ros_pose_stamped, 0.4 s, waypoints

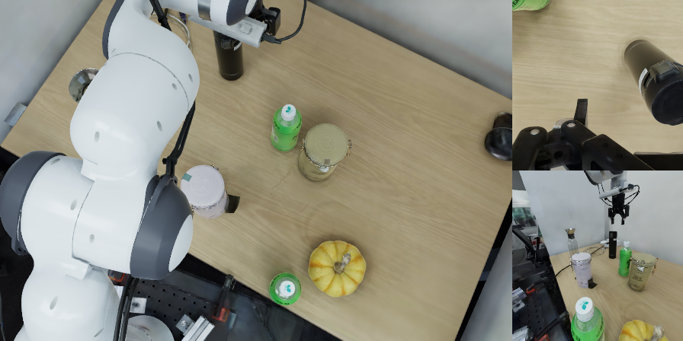R 676 15 278, 1 -1 -100, 7 100 -1, 80. Camera 181 -193 1230, 23 8 -97, 35 -94 0
pose: {position: {x: 0.6758, y: 0.0147, z: 0.2775}, orientation: {x: 0.033, y: 0.999, z: -0.004, w: 0.003}}
gripper: {position: 0.0803}

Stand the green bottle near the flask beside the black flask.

pose: {position: {x: 0.6191, y: -0.0483, z: 0.2739}, orientation: {x: 0.037, y: 0.999, z: -0.002, w: -0.004}}
gripper: {position: 0.0796}
